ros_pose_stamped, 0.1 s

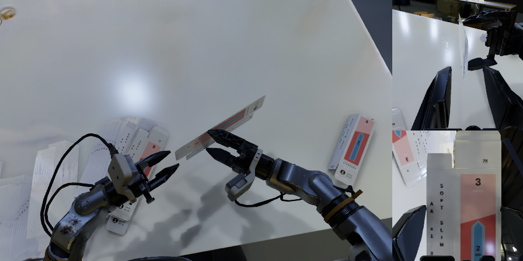R 290 -85 126, 57 82 -5, 11 -1 99, 74. L 254 7 142, 47 -88 -6, -88 -47 11, 29. Camera 88 -28 653, 41 -5 -91, -11 -99 0
right_pose: {position: {x: 0.2904, y: -0.0851, z: 0.1258}, orientation: {x: 0.252, y: 0.680, z: 0.666, w: 0.174}}
right_gripper: {position: 0.0739}
left_pose: {position: {x: 0.2543, y: 0.0069, z: 0.1420}, orientation: {x: 0.642, y: -0.342, z: 0.568, w: 0.386}}
left_gripper: {position: 0.0291}

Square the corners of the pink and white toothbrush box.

right_pose: {position: {x: 0.2904, y: -0.0849, z: 0.1259}, orientation: {x: 0.253, y: 0.680, z: 0.666, w: 0.174}}
right_gripper: {position: 0.0709}
left_pose: {position: {x: 0.2600, y: -0.0025, z: 0.1362}, orientation: {x: 0.651, y: -0.340, z: 0.559, w: 0.385}}
left_gripper: {position: 0.0278}
